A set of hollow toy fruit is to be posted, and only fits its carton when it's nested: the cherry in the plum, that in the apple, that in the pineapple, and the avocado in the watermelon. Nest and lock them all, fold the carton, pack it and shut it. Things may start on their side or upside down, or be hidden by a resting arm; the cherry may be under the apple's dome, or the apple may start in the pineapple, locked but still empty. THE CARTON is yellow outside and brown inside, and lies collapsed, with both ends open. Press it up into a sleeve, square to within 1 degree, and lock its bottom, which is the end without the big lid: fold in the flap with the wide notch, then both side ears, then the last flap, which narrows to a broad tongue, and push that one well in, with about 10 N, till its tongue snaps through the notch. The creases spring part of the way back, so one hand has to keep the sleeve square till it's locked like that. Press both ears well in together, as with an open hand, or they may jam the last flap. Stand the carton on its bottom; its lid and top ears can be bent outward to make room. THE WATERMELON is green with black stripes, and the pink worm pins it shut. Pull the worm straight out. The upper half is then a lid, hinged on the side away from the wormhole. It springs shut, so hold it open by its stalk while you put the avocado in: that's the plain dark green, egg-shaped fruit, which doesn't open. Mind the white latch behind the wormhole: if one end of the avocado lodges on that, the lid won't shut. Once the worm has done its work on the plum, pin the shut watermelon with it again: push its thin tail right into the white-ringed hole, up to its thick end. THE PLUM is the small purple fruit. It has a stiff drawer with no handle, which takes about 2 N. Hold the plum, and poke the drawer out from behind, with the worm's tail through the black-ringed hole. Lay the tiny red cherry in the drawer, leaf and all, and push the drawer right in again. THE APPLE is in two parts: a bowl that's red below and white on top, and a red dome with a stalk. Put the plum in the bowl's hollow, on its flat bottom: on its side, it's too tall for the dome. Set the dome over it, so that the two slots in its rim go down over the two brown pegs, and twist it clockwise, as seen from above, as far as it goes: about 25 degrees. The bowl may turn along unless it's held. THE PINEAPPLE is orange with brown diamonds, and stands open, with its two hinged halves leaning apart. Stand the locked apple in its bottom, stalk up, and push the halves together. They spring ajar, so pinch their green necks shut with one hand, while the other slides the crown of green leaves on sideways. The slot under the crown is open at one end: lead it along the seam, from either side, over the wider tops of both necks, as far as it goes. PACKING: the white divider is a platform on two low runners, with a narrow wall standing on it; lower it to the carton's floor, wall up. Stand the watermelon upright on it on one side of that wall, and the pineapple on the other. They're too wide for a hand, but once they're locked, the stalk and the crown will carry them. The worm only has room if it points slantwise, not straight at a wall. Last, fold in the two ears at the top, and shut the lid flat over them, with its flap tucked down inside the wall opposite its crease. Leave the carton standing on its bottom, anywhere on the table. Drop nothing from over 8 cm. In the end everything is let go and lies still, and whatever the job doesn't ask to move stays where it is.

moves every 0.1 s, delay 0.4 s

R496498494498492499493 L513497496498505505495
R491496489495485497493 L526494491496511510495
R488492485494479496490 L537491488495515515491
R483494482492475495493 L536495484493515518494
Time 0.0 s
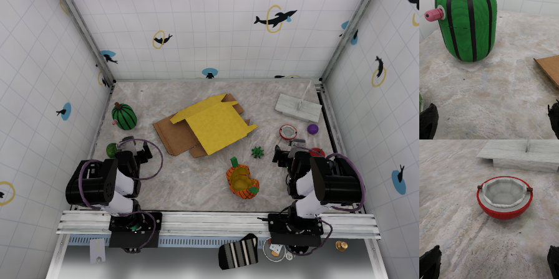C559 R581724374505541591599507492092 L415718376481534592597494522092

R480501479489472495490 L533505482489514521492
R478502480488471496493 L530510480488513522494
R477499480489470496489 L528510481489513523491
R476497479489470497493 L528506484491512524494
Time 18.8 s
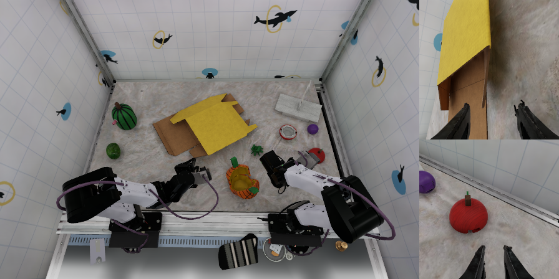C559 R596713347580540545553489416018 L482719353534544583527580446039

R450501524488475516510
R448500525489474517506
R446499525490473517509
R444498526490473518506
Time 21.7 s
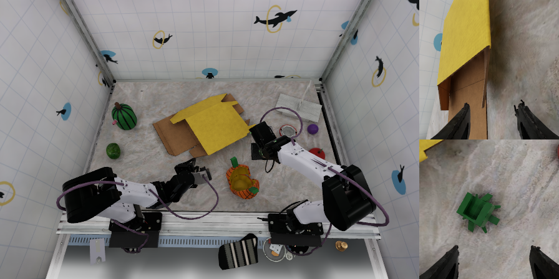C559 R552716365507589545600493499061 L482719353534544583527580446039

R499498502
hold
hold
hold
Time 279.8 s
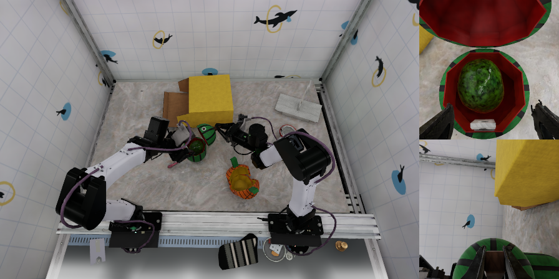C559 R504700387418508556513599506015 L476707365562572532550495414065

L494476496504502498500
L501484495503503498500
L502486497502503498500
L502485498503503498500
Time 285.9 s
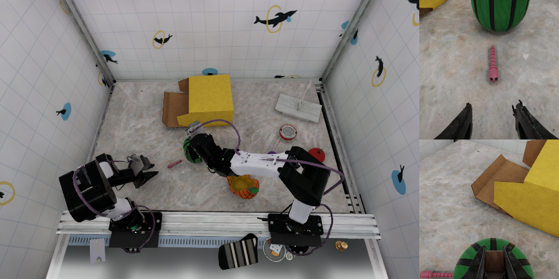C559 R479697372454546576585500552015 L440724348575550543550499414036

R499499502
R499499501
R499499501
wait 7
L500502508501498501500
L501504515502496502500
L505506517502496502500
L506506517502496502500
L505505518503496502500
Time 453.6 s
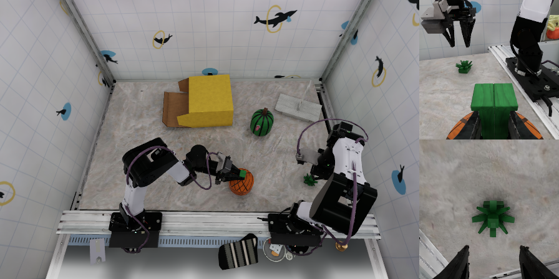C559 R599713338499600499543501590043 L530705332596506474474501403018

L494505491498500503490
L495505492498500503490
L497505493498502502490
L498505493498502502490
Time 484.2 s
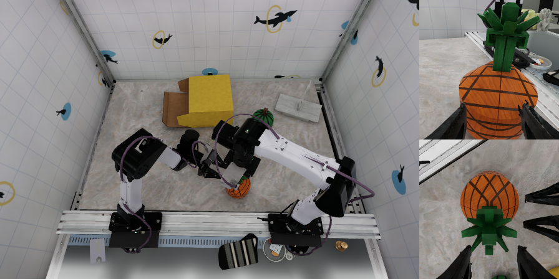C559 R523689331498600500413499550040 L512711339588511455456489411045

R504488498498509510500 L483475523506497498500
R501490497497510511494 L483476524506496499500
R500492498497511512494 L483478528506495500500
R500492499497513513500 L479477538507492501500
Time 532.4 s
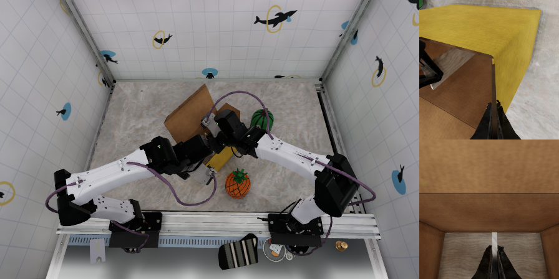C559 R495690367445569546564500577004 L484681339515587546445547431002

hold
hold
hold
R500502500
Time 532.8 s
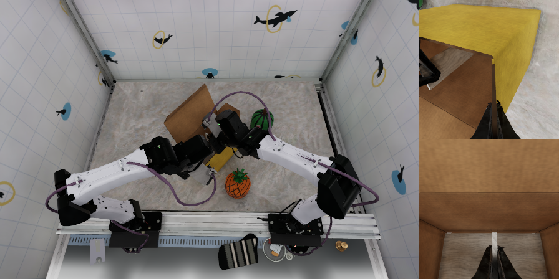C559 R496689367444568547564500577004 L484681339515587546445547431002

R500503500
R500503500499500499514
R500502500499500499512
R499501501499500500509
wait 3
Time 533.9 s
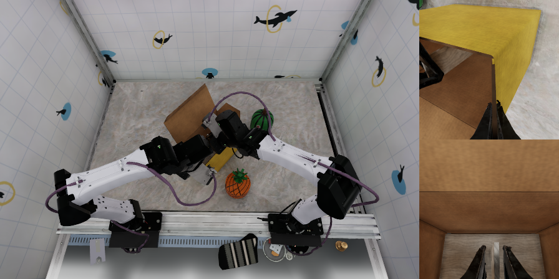C559 R496689367444568547564500577015 L484681339515587546445547431002

hold
hold
R503507497497500497500
R506512494495500495500
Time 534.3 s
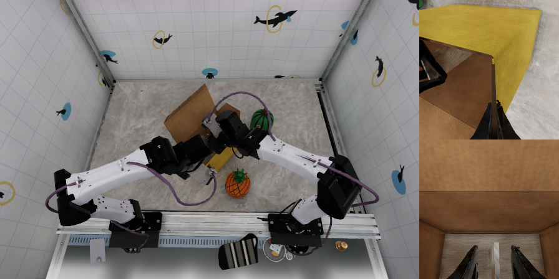C559 R496689367444568547564500577029 L484681339515587546445547431002

R511503490495500495500 L500500500500500500514
R513490488496500496500 L500500500500500500512
R514478486 L494502498499499502521
R515468484500499500500 L488504496498498505513
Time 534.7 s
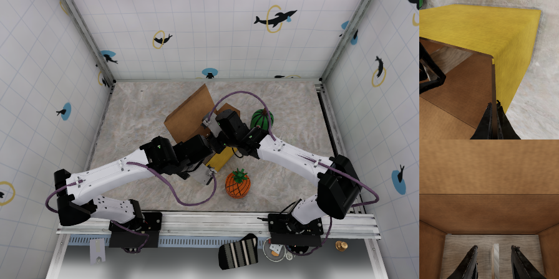C559 R496689367444569547564500577029 L484681339515587546445547431002

R520462483 L485494491498498505507
R524462482501498502500 L482484487498498505500
R532465481501497502500 L481474484498498503500
R539469480500497501500 L479469484499497502500
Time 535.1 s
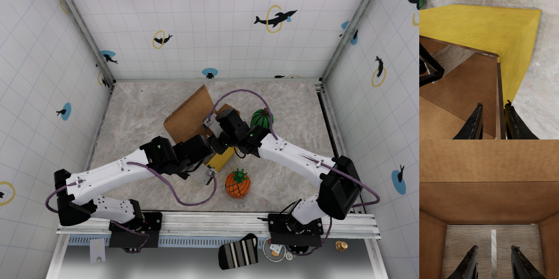C559 R498689365447573544564500577029 L484681339515587546445547431018

R544468485502498502500 L481470484500498501500
R544467488503498503500 L484472485500498500500
R542480499502497502500 L485482488499494498500
R539493507501496500500 L484491492498490495500
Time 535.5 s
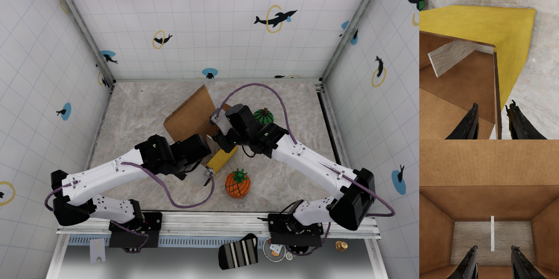C559 R503677361445570545564501577029 L483677337515588546443546431025

R536504513499495498500 L483498494496487494500
R521506505499493498500 L486501496496489496500
R517509507499491498506 L488504495495489496500
R518512513498490498506 L489507494494488495500
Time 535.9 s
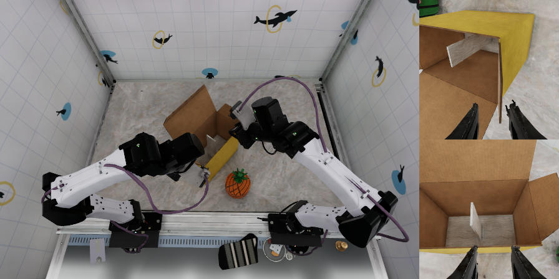C559 R520666361444566550567501575029 L481666333521586546446550432025

R524516520498490498500 L488507493494487492500
R517512514499491499500 L489508494494489494500
R514511511499489500500 L491508494494489493494
R516510513500489500500 L494508495493488492494
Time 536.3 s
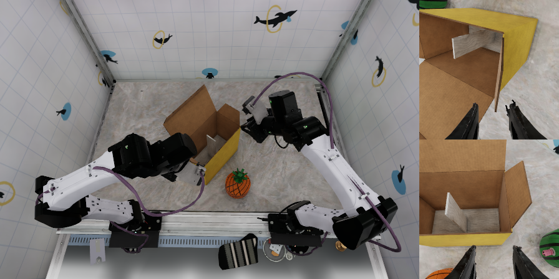C559 R529667366444567549566500575033 L479663332525585547456553427025

R523513520499490500500 L493509494492487491500
R517512513499492500500 L496508496494489492500
R514512511499490500506 L496507496494489491500
R516511512499490500506 L497507496494488490500
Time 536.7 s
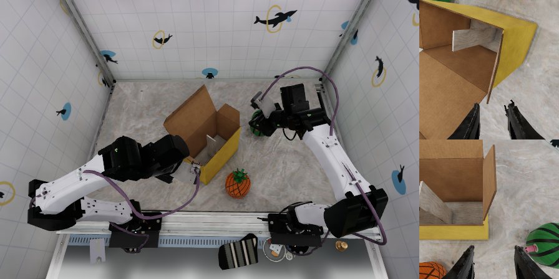C559 R537671374444569546564500577035 L476662330527584547467554423022

R522513519498490500500 L496507496493487488500
R517513512498492500500 L498506497494489490500
R515513510497491500500 L498506497494489490495
R516512510498490501500 L498506497493488489495
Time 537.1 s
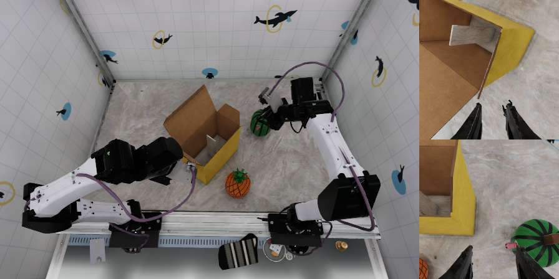C559 R545675381444570543561500579039 L473663329530583547479554418020

R521513517498490501500 L497507496493486488500
R527519519496492501505 L496505495492484485500
R523519516495491501505 L496505494492483483500
R513514507496492502500 L498505496493486487500
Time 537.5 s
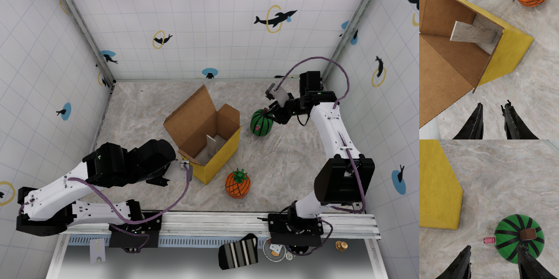C559 R552679388444572541558499581040 L472662328535581547490553416018

R503508497497493502500 L498505495493485486495
R496504490497495503500 L498504496492484484495
R494501490497496504500 L496505494492482482500
R494501491497497504500 L495503495492480480500
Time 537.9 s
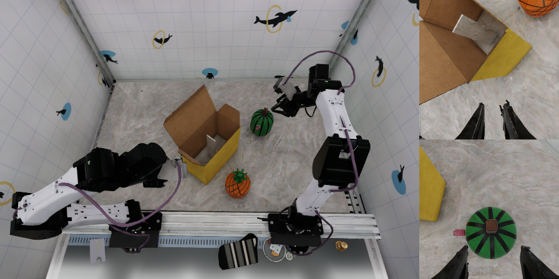C559 R563683399444573538554498584045 L469662326540578548509549413016

R495501491497497504500 L495502496492479480500
R495501491497497504500 L494502499493477480500
R496501493497498503500 L493501501493476480500
R497502495497499502500 L493501501493475480500
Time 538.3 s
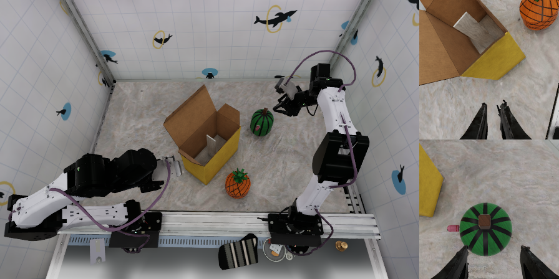C559 R564684400443574537552497585045 L467662323546575548526540412012

R499502497 L492501503494475481495
R500502499 L490502504495475483495
L487504507496476487500
L485505509496476488496
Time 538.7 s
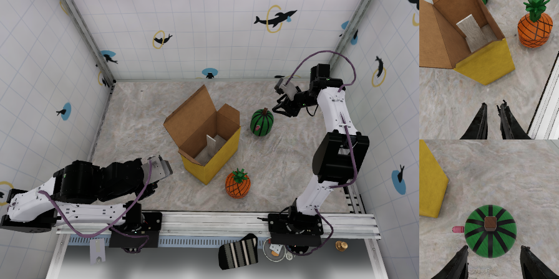C559 R563684399441573535550499586045 L464661319554569548543527414012

L484504510497476489500
L484504509498478489500
L486504511500481493500
L489503513503484497500
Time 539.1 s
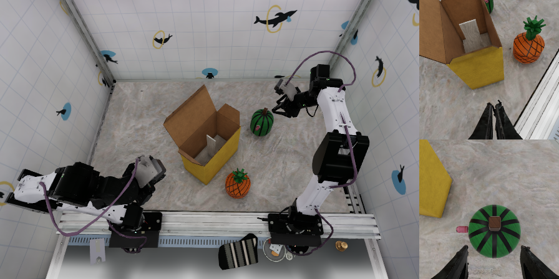C559 R563684397440573533550501587045 L464660316559562551559509420002

L491502515505487500500
L494501512505491502500
L496502510506494503500
L496502508506495503500
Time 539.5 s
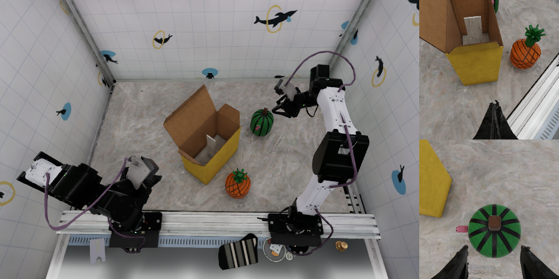C559 R563684398440573533550502587045 L461661315560560553568496427000

L497502506505496503500
L498503504504497503500
L499502503502499502500
hold
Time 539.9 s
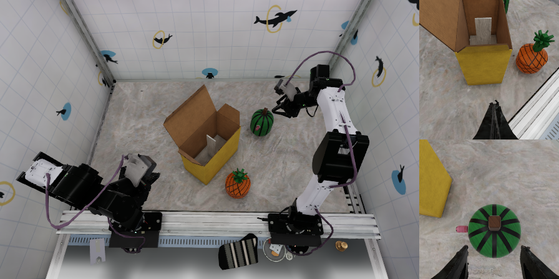C559 R563684398440573533550502587045 L460661317557559557573495432000

hold
hold
hold
R498504505501501500500
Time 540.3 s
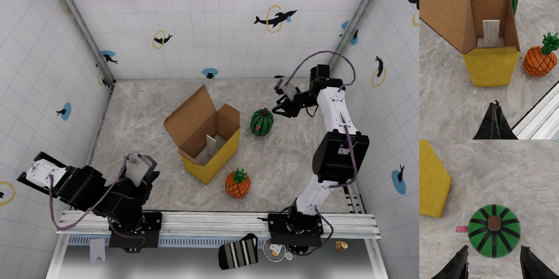C559 R563684398440573533550501587045 L460661319554558561576499435000

R495508511503502500500
R491513512502502500500 L501500498
R489518512 L502500498
R486522510 L502501498
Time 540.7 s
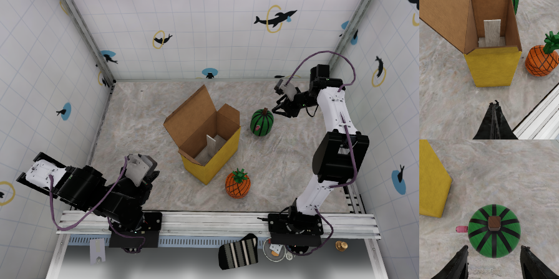C559 R563684398440573533550501587045 L459661319553558562576500434000

R485524510 L502501498
R486523510 L501501498
R488520509501502499500 L501501498
R490518508
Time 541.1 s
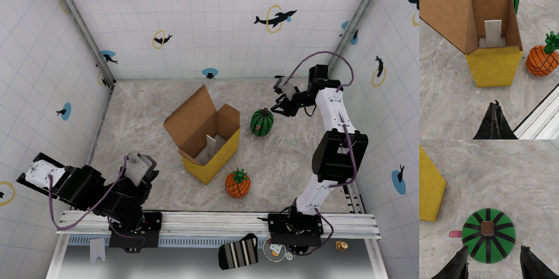C559 R562686400440572536551500586045 L459661319553558562575501434000

R492516505
R492515504500501499500
R492515502
R492516501498500498500
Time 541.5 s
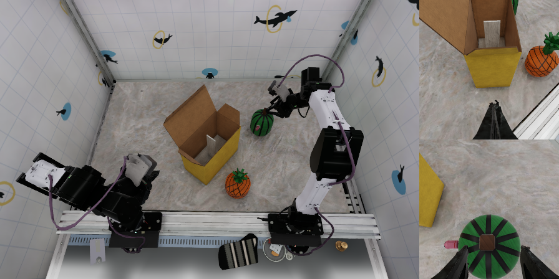C559 R558691403440572535551501586045 L459661319554557562575500434000

R492517499
R494515499
R495512499
R496510500
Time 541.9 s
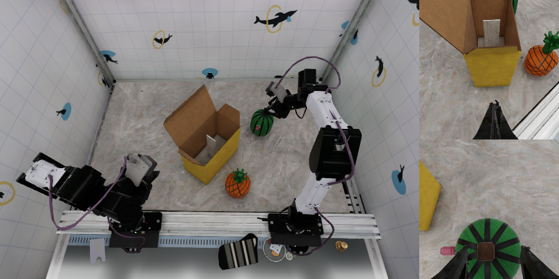C559 R556693404440571536552501585045 L459661319554558561575500434000

R497509500
R496509499
R496509499
R497508499
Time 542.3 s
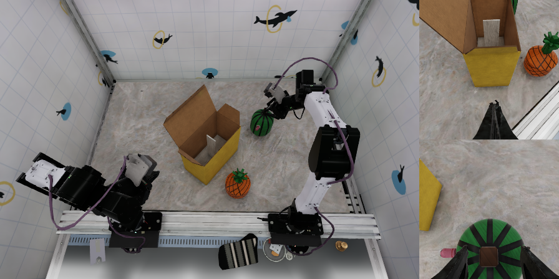C559 R555695403440572535552501586045 L459661319554558561575499434000

R499504501
R500501501
R500501501
hold
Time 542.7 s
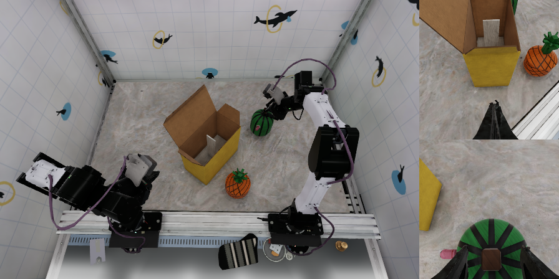C559 R555696403441573534552502586045 L459661319554558561575499434000

hold
hold
R500500499499500501478
R500500499500500501478
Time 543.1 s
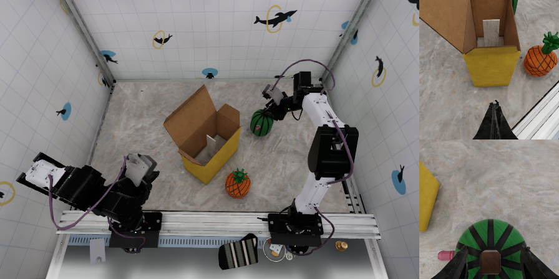C559 R555697404441573535552501585045 L460661319554558561575499434000

R500500499500500501488
hold
R500498500
R500498501
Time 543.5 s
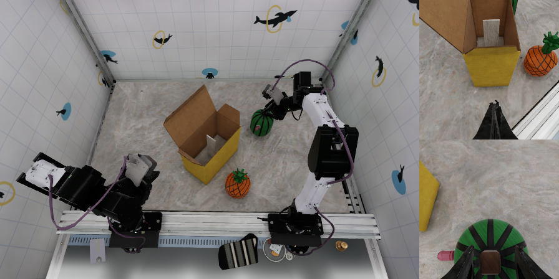C559 R555697404441573535552501585029 L460661319554558561575499434000

R500499498499500501476
R499500495497500501476
R500489496497500501486
R501477497497501501486
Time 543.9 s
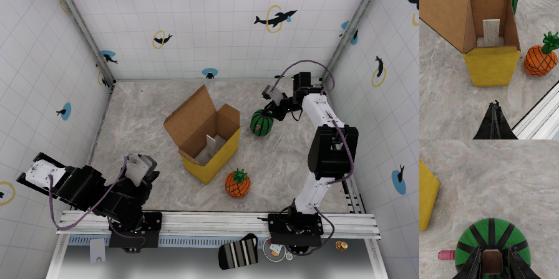C559 R555697403441573535552501585023 L460661319554558561575499434000

R500462494499503500486
R498449491502504500490
R496435479505509501490
R493421465507514501490
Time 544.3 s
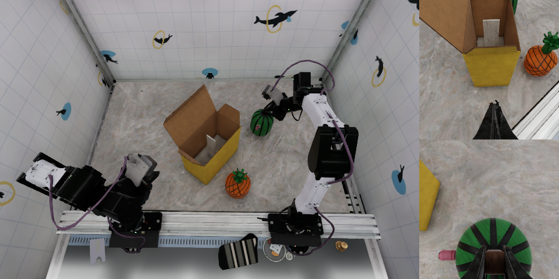C559 R555697403441573535552501585015 L460661319554558561575499434000

R493427469508512501490
R493430462507514502490
R495440459504517502490
R496442452501521501490
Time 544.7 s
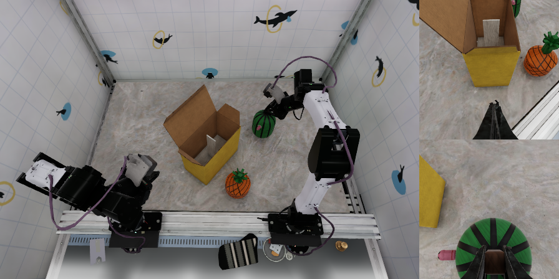C559 R555692400445577533558506581015 L460661319554558561575499434000

R496434447503523501490
R497428447505524501490
R500427449505526501490
R495428453506528500490
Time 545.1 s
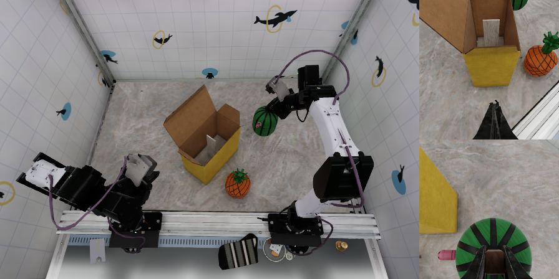C559 R552674389450575543568503573015 L460661319554558561575499434000

R490430453507530500490
R485445461507530501490
R489459472507530501490
R497469485507530501490
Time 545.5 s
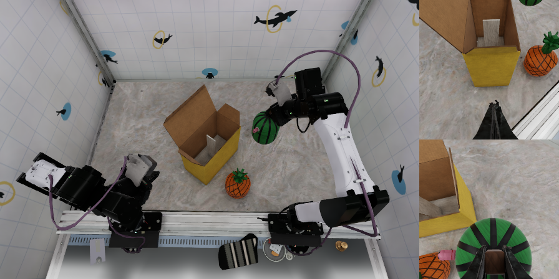C559 R548659373460577550581503559015 L460661319554558561575499434000

R503473495508528501490
R503475503509523501490
R504476504510519502490
R504475505511515503490
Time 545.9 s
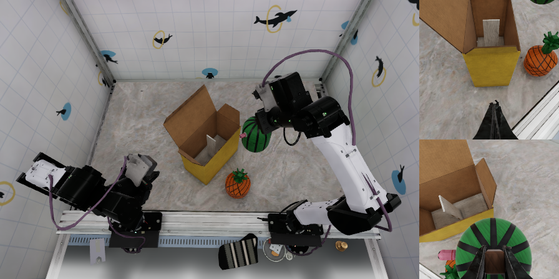C559 R537648359469578554588502548015 L460661319554558561575499434000

R504475504511512503490
R504474505511510503490
R503475505511509503490
R502475505511509502490
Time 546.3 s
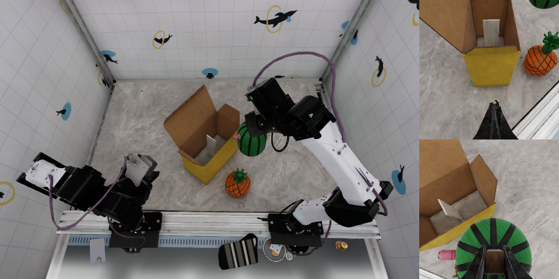C559 R532647356481580557595500532015 L460661319554558561575499434000

R502475505511508502490
R505475506511508502490
R509476507511507503490
R511476507511506502490
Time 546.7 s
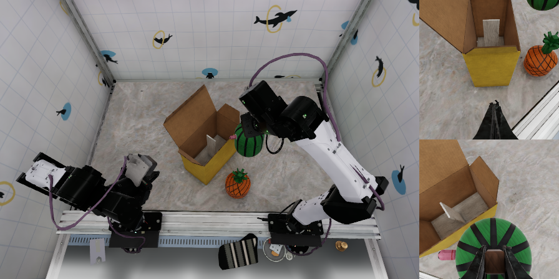C559 R530647355484580558596499527015 L460661319554558561575499434000

R511476506510505502490
R510476506510505502490
R510476506510505502490
R509479506510504502490
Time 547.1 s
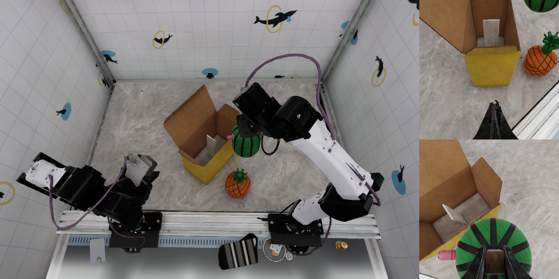C559 R528647355486579559597499524015 L460661319554558561575499434000

R507485505507503501490
R505489503505502501490
R503491501504501502490
R502493500503500502490
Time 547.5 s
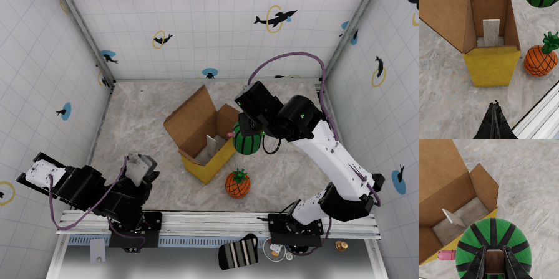C559 R529644356486577562597499522015 L460661319554558561575499434000

R501495500
R499497500
R497500501
R497501502
